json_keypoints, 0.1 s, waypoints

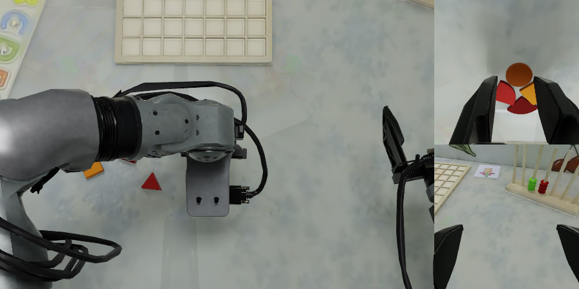R 275 -232 110, 93 19 -32, 20 -98 -1, 82. L 235 21 18, 2 1 -100, -2 100 1, 32. Camera 151 5 686, 13 1 -99, 3 -100 0
{"right": {"points": [162.9, -254.9, 147.8, 264.6, -182.3, 110.4, 284.5, -282.2, 109.5]}, "left": {"points": [232.3, 19.8, 138.4, 234.1, 46.5, 18.6, 235.1, -5.3, 18.3]}}

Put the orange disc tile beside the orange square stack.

{"right": {"points": [162.6, -255.6, 147.4, 264.1, -183.0, 109.8, 284.1, -282.8, 109.0]}, "left": {"points": [231.1, 21.5, 132.9, 232.6, 48.0, 13.2, 233.9, -2.3, 12.7]}}
